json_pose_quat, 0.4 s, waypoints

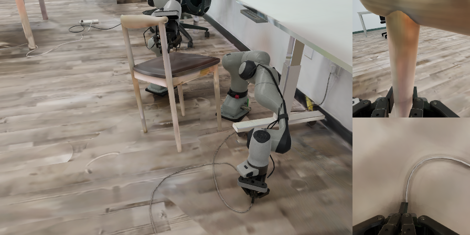R -684 -706 17, -6 -5 -100, -18 98 -4, 0. L -620 -170 600, -84 -42 -33, -42 90 -9, 31. Camera -1655 -947 1107, 68 47 -56, 57 -82 0
{"right": {"position": [-0.684, -0.706, 0.017], "rotation": [0.031, 0.091, -0.995, 0.024], "gripper": 0.000}, "left": {"position": [-0.620, -0.170, 0.600], "rotation": [0.556, 0.152, -0.802, 0.159], "gripper": 0.031}}

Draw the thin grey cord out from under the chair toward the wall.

{"right": {"position": [-0.692, -0.707, 0.015], "rotation": [0.040, 0.100, -0.994, 0.012]}, "left": {"position": [-0.620, -0.171, 0.600], "rotation": [0.556, 0.153, -0.801, 0.159], "gripper": 0.000}}
